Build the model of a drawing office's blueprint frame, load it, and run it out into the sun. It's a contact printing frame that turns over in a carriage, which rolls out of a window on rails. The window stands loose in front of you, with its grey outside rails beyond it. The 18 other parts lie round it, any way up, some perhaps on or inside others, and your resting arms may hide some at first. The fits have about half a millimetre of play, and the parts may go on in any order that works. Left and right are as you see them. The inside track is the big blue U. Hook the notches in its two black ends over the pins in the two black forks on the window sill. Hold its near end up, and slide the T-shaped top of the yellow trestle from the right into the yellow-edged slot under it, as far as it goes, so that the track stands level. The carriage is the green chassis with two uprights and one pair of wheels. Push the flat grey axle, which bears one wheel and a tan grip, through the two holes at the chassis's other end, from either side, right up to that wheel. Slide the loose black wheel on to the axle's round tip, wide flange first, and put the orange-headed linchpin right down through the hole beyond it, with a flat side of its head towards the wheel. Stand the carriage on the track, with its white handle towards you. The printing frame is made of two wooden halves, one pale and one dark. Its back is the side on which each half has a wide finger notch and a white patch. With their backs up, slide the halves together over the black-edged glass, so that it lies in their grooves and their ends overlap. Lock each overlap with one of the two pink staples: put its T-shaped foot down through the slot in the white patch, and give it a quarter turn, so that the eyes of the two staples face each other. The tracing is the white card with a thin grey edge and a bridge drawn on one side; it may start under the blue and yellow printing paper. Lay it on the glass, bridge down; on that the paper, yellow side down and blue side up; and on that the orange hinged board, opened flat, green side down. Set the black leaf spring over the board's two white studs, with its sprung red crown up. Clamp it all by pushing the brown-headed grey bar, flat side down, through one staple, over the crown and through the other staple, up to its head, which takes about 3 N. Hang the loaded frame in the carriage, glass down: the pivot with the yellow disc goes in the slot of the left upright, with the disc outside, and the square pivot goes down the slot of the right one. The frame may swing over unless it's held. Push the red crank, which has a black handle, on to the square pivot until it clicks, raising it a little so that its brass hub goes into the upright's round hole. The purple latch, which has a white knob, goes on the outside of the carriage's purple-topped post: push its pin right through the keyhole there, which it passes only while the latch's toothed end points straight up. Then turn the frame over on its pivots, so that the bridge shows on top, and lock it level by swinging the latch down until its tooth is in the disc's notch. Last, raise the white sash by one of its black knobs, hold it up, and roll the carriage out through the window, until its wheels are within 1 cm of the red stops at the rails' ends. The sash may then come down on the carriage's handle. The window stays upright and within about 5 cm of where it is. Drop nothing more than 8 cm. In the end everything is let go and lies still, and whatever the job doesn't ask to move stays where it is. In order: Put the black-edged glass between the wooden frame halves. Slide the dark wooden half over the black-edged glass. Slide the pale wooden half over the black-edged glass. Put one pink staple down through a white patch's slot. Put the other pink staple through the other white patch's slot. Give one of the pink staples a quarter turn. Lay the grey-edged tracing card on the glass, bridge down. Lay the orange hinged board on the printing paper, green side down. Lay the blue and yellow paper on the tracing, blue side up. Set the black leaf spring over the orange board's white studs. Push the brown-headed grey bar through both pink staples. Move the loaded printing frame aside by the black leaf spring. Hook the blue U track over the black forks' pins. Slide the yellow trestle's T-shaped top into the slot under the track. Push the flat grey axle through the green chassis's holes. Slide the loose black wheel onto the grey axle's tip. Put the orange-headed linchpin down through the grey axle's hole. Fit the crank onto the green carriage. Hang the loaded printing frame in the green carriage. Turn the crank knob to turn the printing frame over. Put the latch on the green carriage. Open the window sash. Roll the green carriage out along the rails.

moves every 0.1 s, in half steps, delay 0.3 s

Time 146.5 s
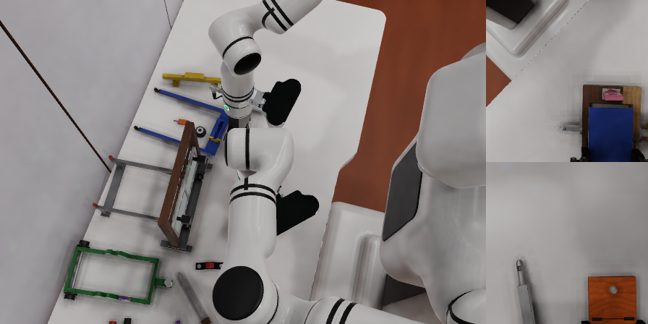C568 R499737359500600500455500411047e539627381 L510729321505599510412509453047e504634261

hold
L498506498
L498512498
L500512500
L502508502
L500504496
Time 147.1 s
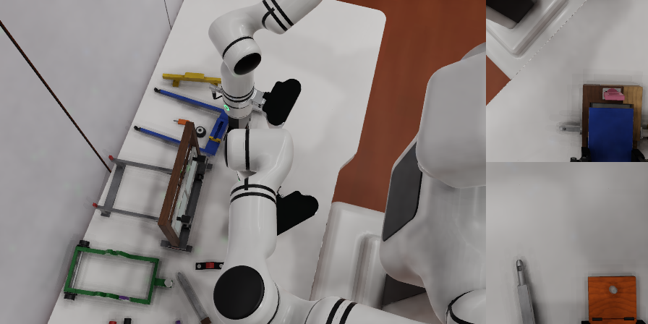C568 R499737359500600500455500411047e539627381 L509731321505599510412509453047e504634262

L499502492
L499500492
L499500492
L499502492
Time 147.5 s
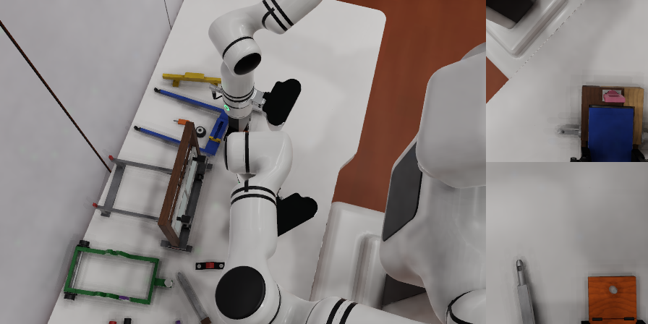C568 R499737359500600500455500411047e539627381 L509732320505599510412509453047e504635261

L496502494
L498502494
L498502494
L498504496496502502490e500492508
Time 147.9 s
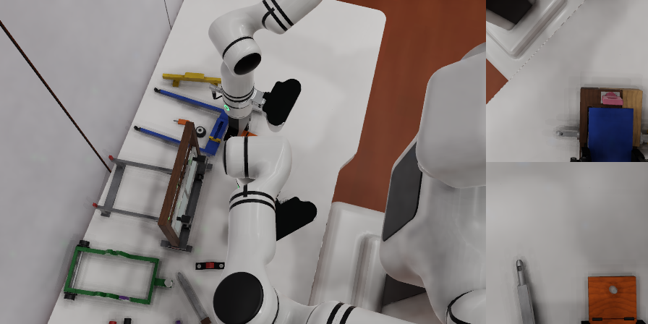C568 R499737359500600500455500411047e539627381 L509732319505599510412509453047e504635260

L498506498494502504490e501490516
L502504502494500504490
L504504502492500503490
L504504500490500505490
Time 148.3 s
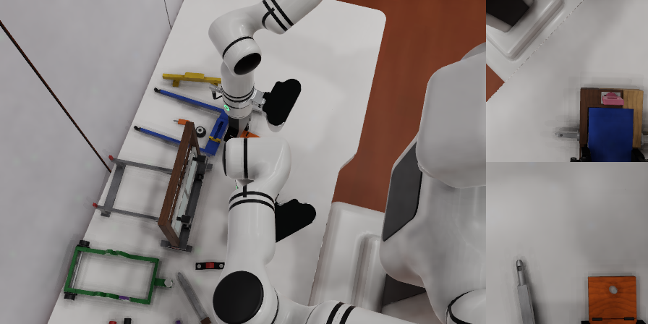C568 R499737359500600500455500411047e539627381 L508733318504600507412507454047e504635261

L506506500490500505490
L504504502494502504490
hold
hold
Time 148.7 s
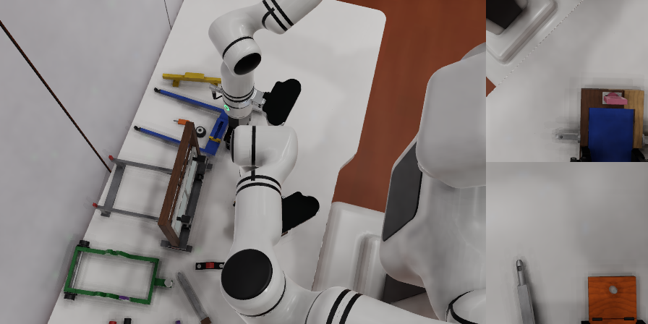C568 R499737359500600500455500411047e539627381 L508734318500600501412501452047e506634266

hold
hold
L500500500500500500514
L500500500500500500506
L498476498500502500505
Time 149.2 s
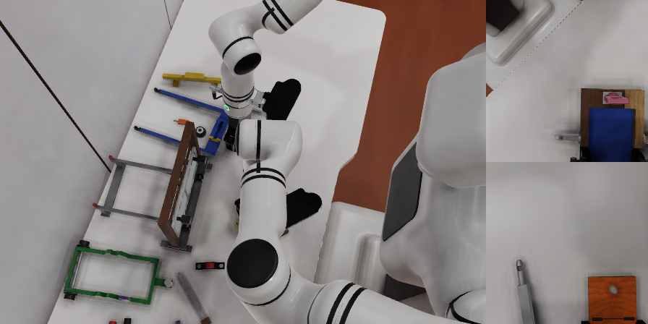C568 R499737359500600500455500411047e539627381 L509734318500600500412500453047e507634268

L498450498500506500500
L493454492498518500500
L487472483494530498500
L487482479494534498500
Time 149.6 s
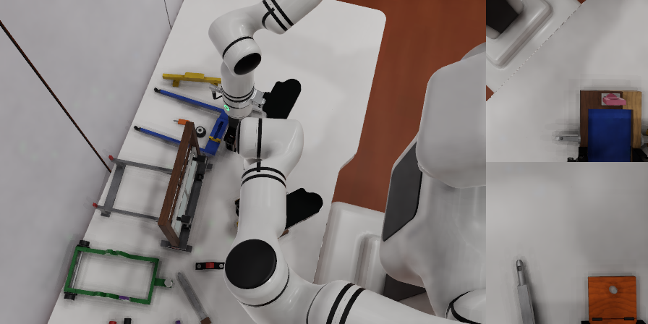C568 R499737359500600500455500411047e539627381 L509730318500600500411500455053e506632268

L487484481494532498500
L489486477494534500500
L488486475494534500500
L488488473494536500500
